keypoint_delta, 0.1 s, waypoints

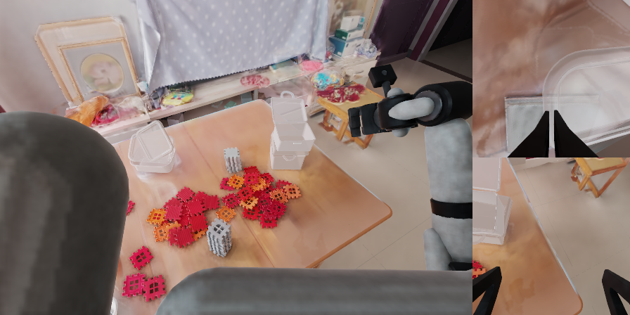R 340 362 477, 14 68 72, 98 -21 1, 89. L -476 571 254, 3 97 -26, 8 -26 -96, 4. Base. Camera 681, 0 72 69, 100 0 0

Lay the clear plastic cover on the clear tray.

R500501500501500500501500500 L530500479500501506500499498 B500500500
